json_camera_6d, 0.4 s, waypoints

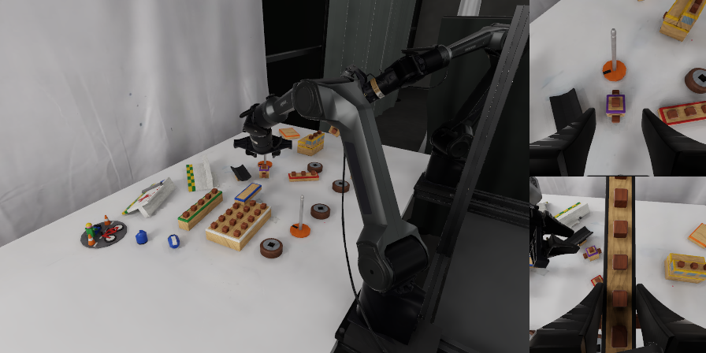R 201 -184 942, -71 37 60, 47 -38 79, 31. L -1 -72 976, 7 29 96, 100 3 -8, 49. Camera 497, 0 -88 -47
{"right": {"position": [0.201, -0.184, 0.942], "rotation": [-0.525, -0.845, -0.096, 0.473, -0.384, 0.793], "gripper": 0.031}, "left": {"position": [-0.001, -0.072, 0.976], "rotation": [0.048, -0.957, 0.285, 0.997, 0.026, -0.078], "gripper": 0.049}}

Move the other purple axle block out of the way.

{"right": {"position": [0.204, -0.185, 0.943], "rotation": [-0.522, -0.846, -0.108, 0.475, -0.394, 0.787], "gripper": 0.000}, "left": {"position": [-0.003, -0.054, 1.005], "rotation": [0.036, -0.959, 0.281, 0.998, 0.023, -0.050], "gripper": 0.049}}
